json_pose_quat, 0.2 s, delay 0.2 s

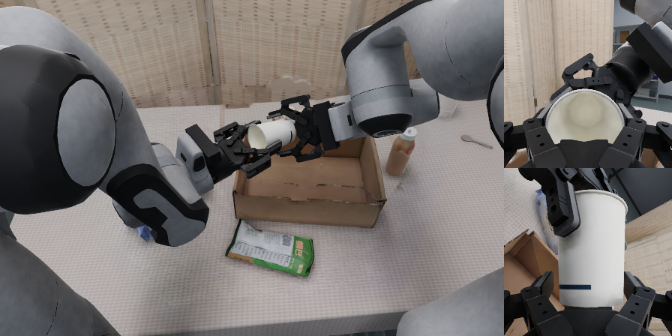R 488 -31 236, 29 83 -48, 64 20 74, 76. L 454 -5 268, 50 -86 4, -86 -50 0, 67. Camera -112 44 825, 65 -2 -76, -7 -100 -3
{"right": {"position": [0.488, -0.031, 0.236], "rotation": [0.061, -0.374, -0.773, -0.508], "gripper": 0.076}, "left": {"position": [0.454, -0.005, 0.268], "rotation": [0.359, 0.603, -0.345, 0.624], "gripper": 0.067}}

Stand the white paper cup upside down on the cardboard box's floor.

{"right": {"position": [0.491, -0.031, 0.235], "rotation": [0.060, -0.370, -0.775, -0.509]}, "left": {"position": [0.455, -0.005, 0.269], "rotation": [0.358, 0.603, -0.345, 0.623]}}
